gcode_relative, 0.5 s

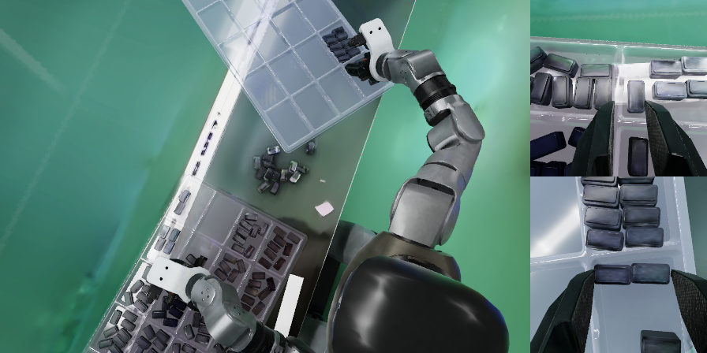R 135 -489 34, 45 -33 -83, -67 -74 -6, 53. L 351 72 44, 72 -3 -69, -6 -100 -1, 20. Camera 169 2 881, 8 -20 -98, -93 -36 0

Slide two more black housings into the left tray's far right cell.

T1 G91 G1 X31.9 Y25.5 Z34.0 A-1.7 B0.4 C2.9 S46.5
T2 G91 G1 X-18.3 Y34.6 Z20.7 A-0.5 B-5.0 C0.1 S18.5
